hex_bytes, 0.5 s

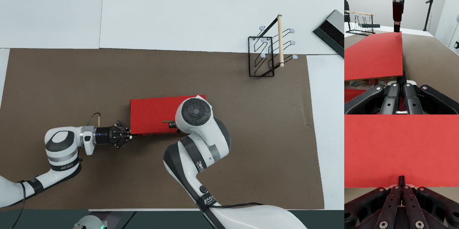R 66 740 63, 0 100 0, 100 0 6, 0. L -145 789 26, 98 17 5, 7 -10 -99, 4. Camera 882, 2 99 15, 100 -2 0

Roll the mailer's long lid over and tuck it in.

800800800800800800FFE800800800800800800FF2
